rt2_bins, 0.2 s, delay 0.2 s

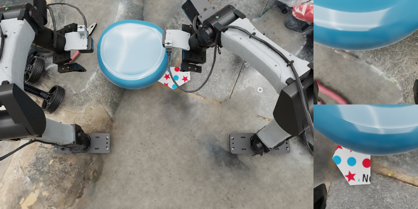R 283 -48 129, 0 37 -93, 100 -4 -2, 98. L 285 282 141, 0 -41 -91, -100 -5 2, 98. Camera 2 6 872, 16 4 -99, 0 -100 -4

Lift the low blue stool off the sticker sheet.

0 128 128 128 129 128 128 0 128 128 128 128 128 128 0
